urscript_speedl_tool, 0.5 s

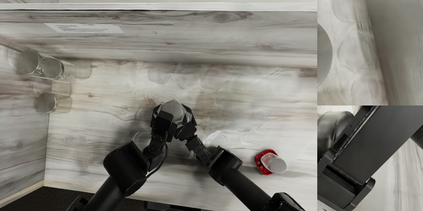R -61 787 -6, -59 7 81, 81 0 59, 87. L -54 737 -4, 25 70 67, 94 0 -35, 85. Camera 842, -14 99 2, 99 14 0

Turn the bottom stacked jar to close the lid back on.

speedl(in_tool([0.000, -0.001, -0.001, 0.45, 0.00, -0.04]), a=5) # right
rq_move(145) # right
speedl(in_tool([0.001, 0.004, 0.000, -0.45, 0.00, 0.44]), a=5) # left
rq_move(151) # left
